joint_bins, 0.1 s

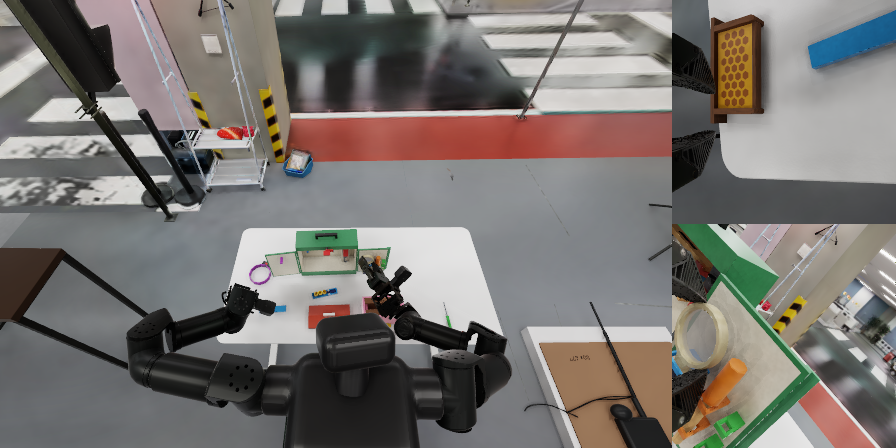R joints -35 -45 75 -111 -90 -34 -34, 547 -78 171, 92 28 -28, 1 -71 -71, 61. L joints -89 81 -123 -128 -33 52 -74, 332 468 92, 6 42 -91, -99 13 0, 36. Camera -114 14 1263, 62 3 -79, 2 -100 -2

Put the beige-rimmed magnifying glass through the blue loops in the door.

128 128 128 128 128 128 129 53 128 128 128 128 128 128 128 96
